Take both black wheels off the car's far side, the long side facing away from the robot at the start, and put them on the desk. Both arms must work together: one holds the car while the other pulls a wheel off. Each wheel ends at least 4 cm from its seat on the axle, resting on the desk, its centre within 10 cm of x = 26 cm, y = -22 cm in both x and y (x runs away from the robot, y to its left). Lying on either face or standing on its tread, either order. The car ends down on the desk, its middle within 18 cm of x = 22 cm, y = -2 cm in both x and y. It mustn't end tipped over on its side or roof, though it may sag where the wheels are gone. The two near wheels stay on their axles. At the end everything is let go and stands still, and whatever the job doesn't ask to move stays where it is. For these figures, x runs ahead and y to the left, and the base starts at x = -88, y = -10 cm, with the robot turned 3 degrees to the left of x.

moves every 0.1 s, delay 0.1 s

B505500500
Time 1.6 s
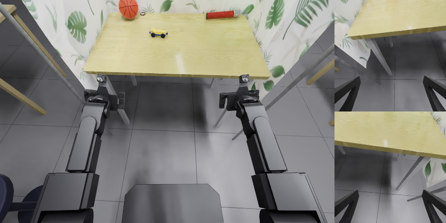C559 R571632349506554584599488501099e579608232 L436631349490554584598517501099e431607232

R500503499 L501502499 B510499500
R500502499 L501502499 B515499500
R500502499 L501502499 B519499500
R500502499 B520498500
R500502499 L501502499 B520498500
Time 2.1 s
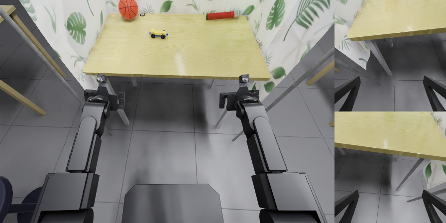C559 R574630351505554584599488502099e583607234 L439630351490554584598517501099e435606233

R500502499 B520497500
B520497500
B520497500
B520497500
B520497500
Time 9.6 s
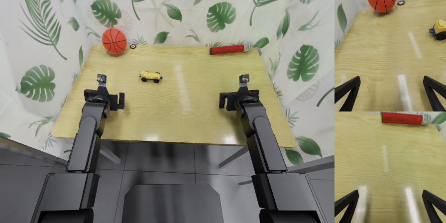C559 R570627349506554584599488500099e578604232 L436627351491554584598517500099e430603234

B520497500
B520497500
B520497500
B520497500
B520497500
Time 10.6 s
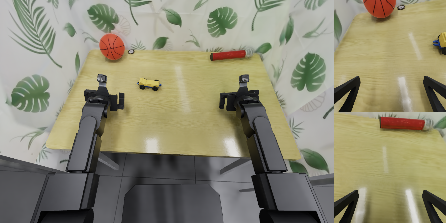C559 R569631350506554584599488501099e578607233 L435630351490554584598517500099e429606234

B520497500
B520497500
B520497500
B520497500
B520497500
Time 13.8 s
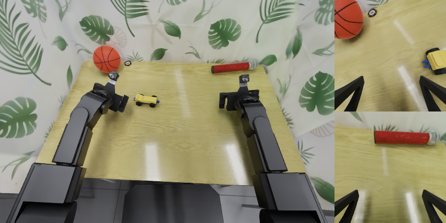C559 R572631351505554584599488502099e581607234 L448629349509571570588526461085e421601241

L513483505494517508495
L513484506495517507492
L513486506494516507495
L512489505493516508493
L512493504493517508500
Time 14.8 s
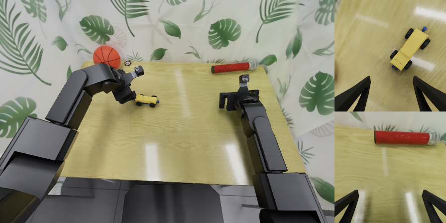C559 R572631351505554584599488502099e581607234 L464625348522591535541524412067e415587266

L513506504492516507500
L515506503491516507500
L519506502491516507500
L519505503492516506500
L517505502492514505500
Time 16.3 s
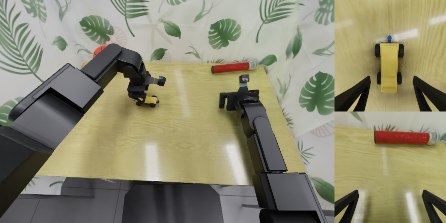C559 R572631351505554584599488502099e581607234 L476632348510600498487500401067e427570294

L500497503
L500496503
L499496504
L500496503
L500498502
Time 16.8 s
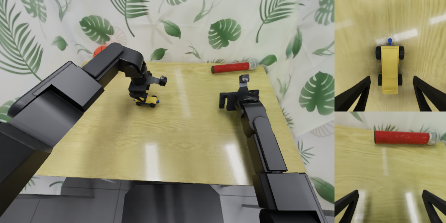C559 R572631351505554584599488502099e581607234 L477632348510600499486500401067e427569295

hold
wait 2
L499504500
L500508501
L498516501500500502494
L500519499500500501494
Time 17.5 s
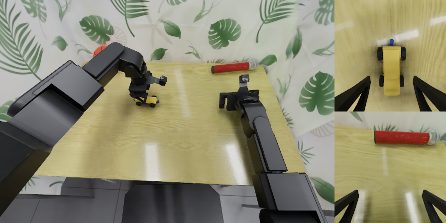C559 R572631351505554584599488502099e581607234 L476634349510599499487501401064e427568295

L502517498
L505514497499501501495e506495506
L506513497499501501495e506495506
L504510498
L503508501
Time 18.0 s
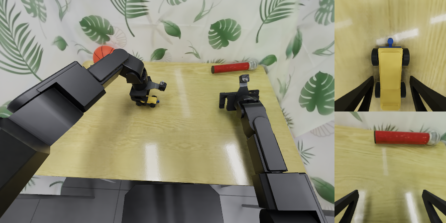C559 R572631351505554584599488502099e581607234 L476640349510600499487501401056e428567296

L504508500
L505508499
L506507500
L506505499
L505502499
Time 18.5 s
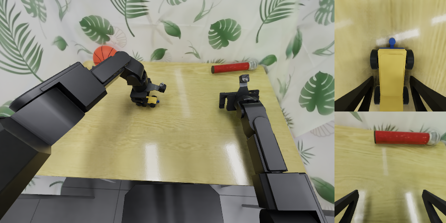C559 R572631351505554584599488502099e581607234 L476643349509600499487500401056e429567297

L505501500
L506501500
L505501500
L505501500
L504501500
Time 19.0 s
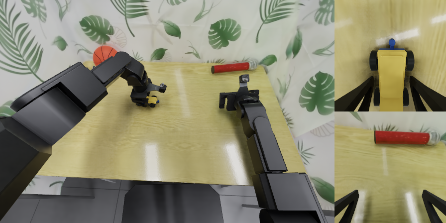C559 R572631351505554584599488502099e581607234 L476643349509600499487500401056e430567297

L502500500
hold
hold
hold
L500500500500500500460
L500500500500500500460
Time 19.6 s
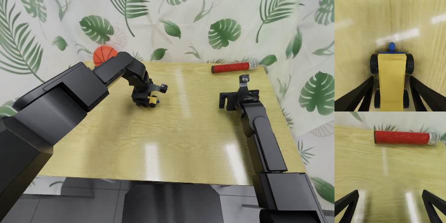C559 R572631351505554584599488502099e581607234 L477643349509600499486500401042e430567297

L500500500500500500460
L500500500500500500470
L500498500500500500470
L500496500500500500470
L502489500501500499490
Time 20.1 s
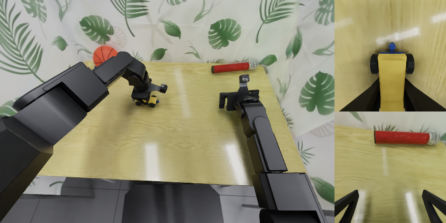C559 R572631351505554584599488502099e581607234 L476643349507600499486500401030e430567297

L503482499502501499490
L504481500508504499490
L500485499512506500490e477502489
L497491495515507502490e474504485
L497497490516509503490
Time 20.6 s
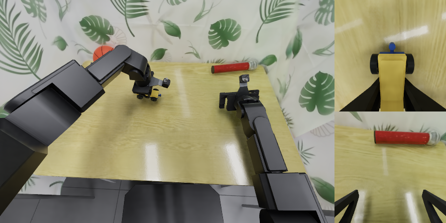C559 R572631351505554584599488502099e581607234 L478633353506599516481517403030e425567295

L504499487516511502490
L505497488516511502490
R493495500499497501500 L504495490516510502490
R486490499497494502500 L502496490516510502490
R476480500497491503484 L502499488514509502490
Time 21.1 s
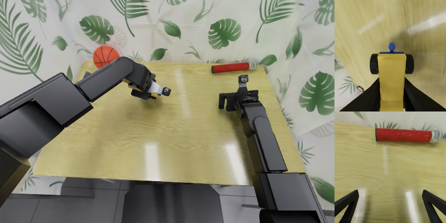C559 R569631350502558581599489506099e581607234 L480629353506589546465545418030e418569290

R471472502498488503484 L502500486512508502490
R477471505500490502492 L501501487509506502490
R480470505499490501489 L500501488509506502490
R476472502497488502489 L499501491510506502490
R476471503498489502493 L499503488508506501490
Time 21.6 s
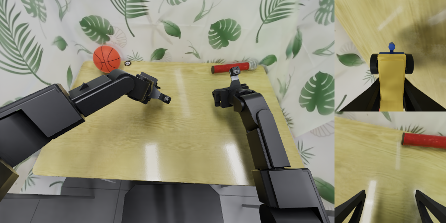C559 R555622349482565574597497526070e582606239 L481625353508576564455560434030e413569287

R476470504498489502488 L499503488509506502490
R473472502497488502487 L499502489510507502490
R475473503498489502493 L500503488509507502490
R473474503498489503490 L498504488509506502490
R469478501497488503490 L499503488509506502490
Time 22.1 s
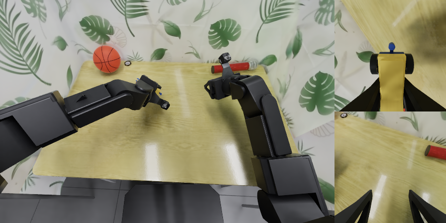C559 R543613348467569565591504542054e582604247 L482622354512563577448570451030e411569285

R468479502497488503494 L499504488508505502490
R465482502497488503500 L499504489509505502490
R460485501496488504500 L499503489509506502490
R458489500495488505500 L497506488508506503490
R460491500495488505500 L496504489509505503490
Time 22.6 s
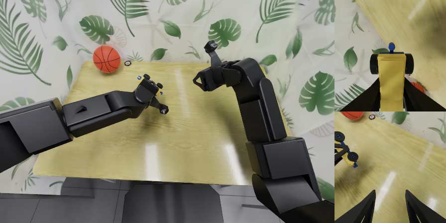C559 R526604348451571550578512561046e580601258 L484618353519544588441576475030e409569283

R461491500494488504500e495490527 L498504490509505502490
R461491501494489503500e496488529 L497506490508505502490
R462492501495488502500 L495506491508505503490
R463493501494489503500 L494506492509505504490
R462494500495490503500 L492508493508504504490
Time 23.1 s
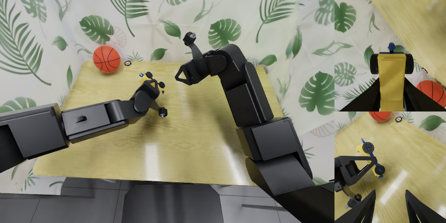C559 R509599347439573532564522573046e576597270 L487614352528524593437578499030e408569282

R461496500496491503500e493486524 L493509493509504503490
R467500501497494502500e499486522 L492508493509504503490
R476504502498495499500 L491510493506503504490
R491505502 L490511494502501503490
R490505502 L492510495501500502490e496505492
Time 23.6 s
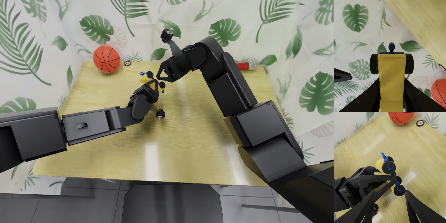C559 R496599347434572522556527578046e572592278 L487612352534510593435574516030e407569282

R485503502e501492510 L493508495502501502490e497506492
R482502501e500491512 L493509494501500501490
R488502501 L493508495501500501490
R495505503 L494507495501500501490
R496504502 L494508495
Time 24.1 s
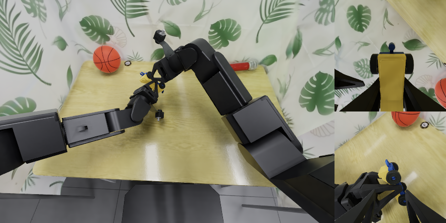C559 R490600347433571522555528579046e571590281 L487612352536505593434572521030e407570281

R493503502e501494507 L494509495
R490502502e501493509 L494509495
R492503501 L494509495
R497503502 L495509494
R499502502 L495507495
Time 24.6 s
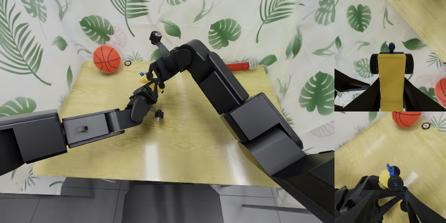C559 R487600347433571522555527579046e571589283 L487613351536506593434572521030e407570281

R500501502 L496504498
L498501499
hold
hold
hold
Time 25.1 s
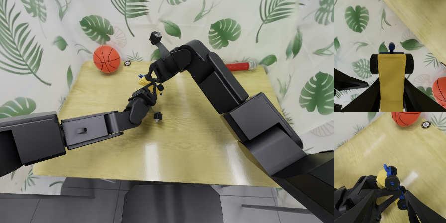C559 R487601348434572522555527579046e571589283 L486614351536507593434572520030e407570280

hold
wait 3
R498502501
R495504503
R493505503
R491505502
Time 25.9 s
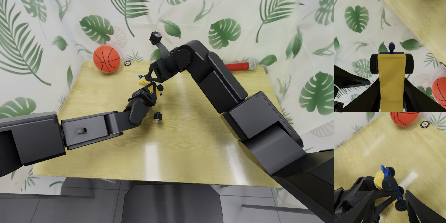C559 R487602349434572522556528578046e571588284 L485614351535507593434572520030e407571280

R489504501
R490504501e496496506
R493502501e499496505
R496503501
R497504501
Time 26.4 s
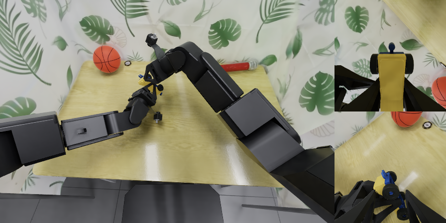C559 R483604350434571522555528579046e570587285 L485614351535507593434572520030e407571280

R497504500
R497502500
R497500500
R497499499
R497499499
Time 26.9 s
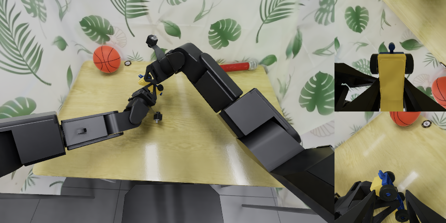C559 R483605350434572522556528578046e569587285 L485614351535507593434572520030e407571280

R497498499
R496498499
R497498499
R498499499
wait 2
R500500500500500500460
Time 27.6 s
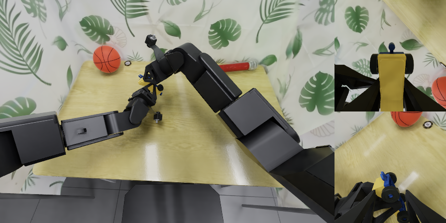C559 R482605350433572521555528578046e569587285 L485614351535507593434572520030e407571280

R500500500500500500460
R500500500500500500469
R500500500500500500476
R500500500500500500476
R500500500500500500476
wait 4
R502498500
R503497499
R508493499
R513489497
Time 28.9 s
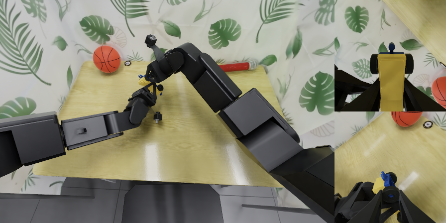C559 R483605350434572521556528578025e570587285 L486614350536507593434572520030e407571280

R521492495501500498490
R529497495502501497490 L499501501
R535512496501502495490 L499501502
R540527496499503493490
R539530496499503493490e530501489
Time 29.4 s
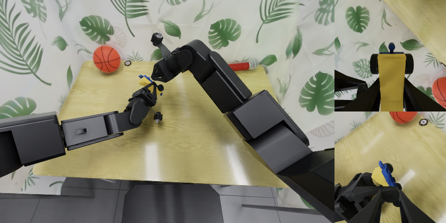C559 R490603348437574522556525579025e575587284 L486614350536507593434572520030e407571280

R537528496500503493490e528499490
R538529497500502491490
R536530496500503491490
R538531499500503491490
R540531501499503491490
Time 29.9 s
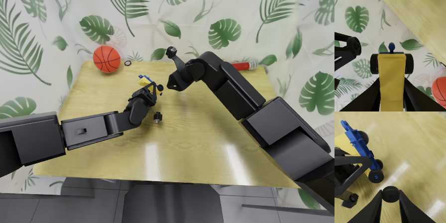C559 R505615347447581525562517577026e585587280 L485614350536507593434572520030e407571280

R542530505499503490490
R543531508498504489490
R545530510498504489490
R545528512499504489490
R535518510500504492490
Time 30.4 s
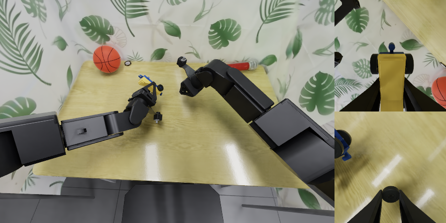C559 R520627351460588526566508574026e591585279 L485614350536507593434572520030e407571280

R531517509499503493490
R529519508500502493490
R532521509499503492490
R530518506499504493490
R524516505500503495490
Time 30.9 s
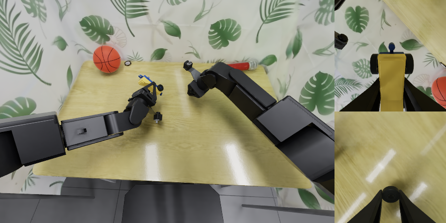C559 R528634354467590527569503573026e592584280 L485614350536507593434572520030e407571280

R519515503500502496490
R520516502499502496490
R518514502499502497490
R517512502499502497490
R515510501499501497490
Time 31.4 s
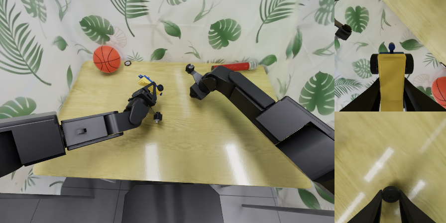C559 R530638355469591528570502572026e592584280 L485614350536507593434572520030e407571280

R513509501
R512510502
R512510502
R510507501
R509504501
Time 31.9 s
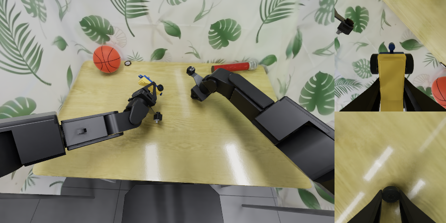C559 R532641355470591527570502572026e592583280 L485614350536507593434572520030e407571280

R509503501
R509503501
R509503501
R507502501
R506501501
R505501501
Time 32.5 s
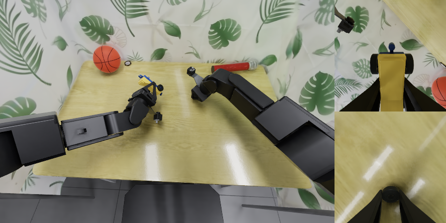C559 R532641355470592527570501572026e592583280 L485614350536507593434572520030e407571280

R505501500
R504501500
R502501500
hold
hold
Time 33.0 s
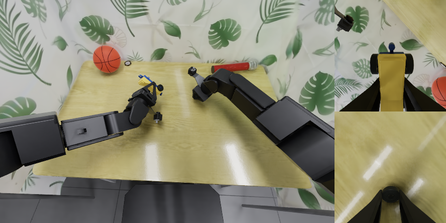C559 R533642355471592527570501571026e593583280 L485614350536507593434572520030e407571280

R500500499500500500522
R500500500500500500522
R499497500500500500519
R500494499
R496484499502498501500
R492476499503496502500
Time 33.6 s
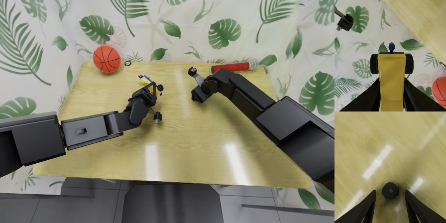C559 R534641355472592527570500572045e594583280 L485614350536507593434572520030e407571280

R482470496505491504500
R475468493507487506500
R471467492509484507500
R470469491509482507500
R469471490509482507500
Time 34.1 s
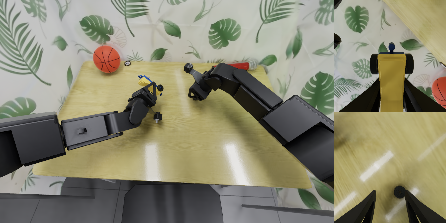C559 R525629351460587529552496585045e596581280 L485614350536507593434572520030e407571280

R469471490509483507500
R471472489509483506500
R471473489509483506500
R470475491508484506500
R472479494507486504500
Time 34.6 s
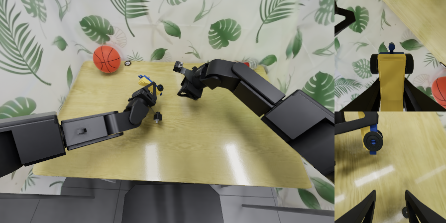C559 R511618346443578526526488596045e596578283 L485614350536507593434572520030e407571280

R477484496506490503500
R476487497504492504500
R473489496503492504500
R472490497503493503500
R476492499503494503500
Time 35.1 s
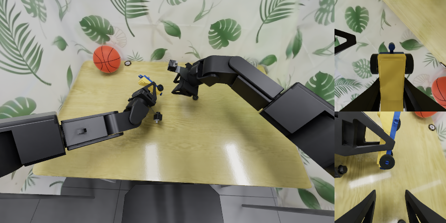C559 R505613345438574524514481597045e595576286 L485614350536507593434572520030e407571280

R482495498501496502500
R486496499500497502500
R483495498501496503500
R482495498501497502500
R481495498501497502500
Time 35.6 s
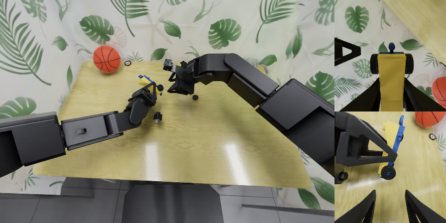C559 R502613346436573523510479597045e593575288 L485614350536507593434572520030e407571280

R482494498501496503500
R486496498500497502500
R490497499
R489497498
R489497497
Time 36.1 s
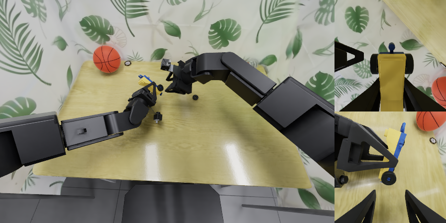C559 R500612346434572522508479597045e591575289 L485614350536507593434572520030e407571280

R488496497
R491497498
R496498499
hold
hold
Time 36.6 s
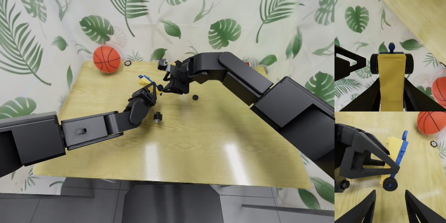C559 R497611345433571521507479597045e590575290 L485614350536507593434572520030e407571280

hold
R498502501
R496504501
R494507501
R493508501
R494508502
R495507502
R497505501
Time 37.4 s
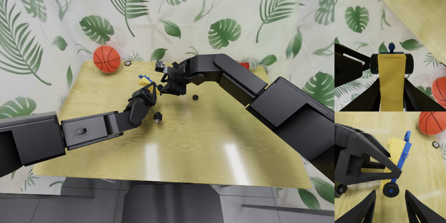C559 R494614346433571520507479598045e587576290 L485614350536507593434572520030e407571280

R497505502
R496506502
R496505501
R498502500
hold
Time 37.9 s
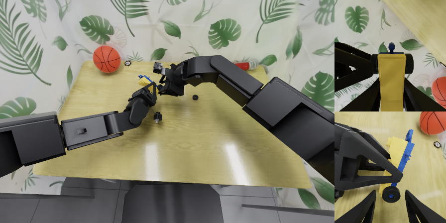C559 R493616346433571520507479598045e586576291 L485614350536507593434572520030e407571280

hold
hold
R500501501501500499460
R501501501501500499460
R500500500500500500469
R500500501500500500476
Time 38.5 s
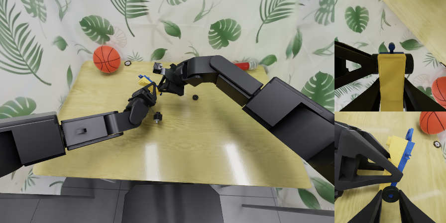C559 R493616346433572521507478597025e586576291 L485614350535507593434572520030e407571280

R500500501500500500476
R501500501500501500476
R502498500
R503495499
R510492497
R515489496
R523491496499505500490
R529496497497509499490 L499501500498499500490
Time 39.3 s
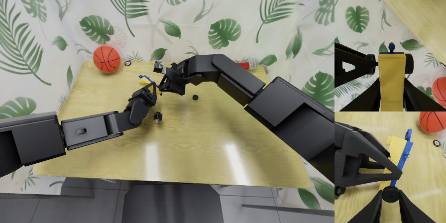C559 R495614346435573521508479597025e587576290 L486614350536506593434572520030e407571280

R532511495494513498490 L499504500493497499490
R534521496493516497490 L499505500489495497490
R532523495492517497490 L501502500486494496490
R530520495492518496490 L501502499484493496490
R527517494493518496490 L503501498484493496490
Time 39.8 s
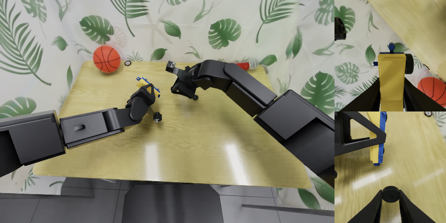C559 R509621347448580530536489592025e593581282 L482620351525527593434575496030e406571279

R524515492493517497490 L505501499484494495490
R524516492492517497490 L508500499484494495490
R524516493492517497490 L507499501484493495490
R522515492493517497490 L507497504485493495490
R520515491493517497490 L505496506485493496490
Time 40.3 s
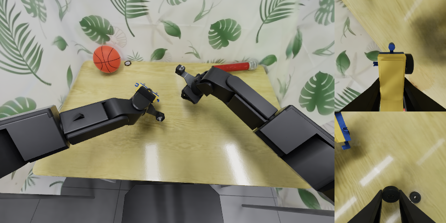C559 R521629346464587533564497577025e593587275 L481626348515556581441571462030e408571280

R517515492494516497490 L504497507485493496490
R513516493494515498490 L502498508485492496490
R505518493495510500490 L499501508484491497490
R505523494497506500490 L499501508484491497490
R505525495497504499490 L500501509485491497490
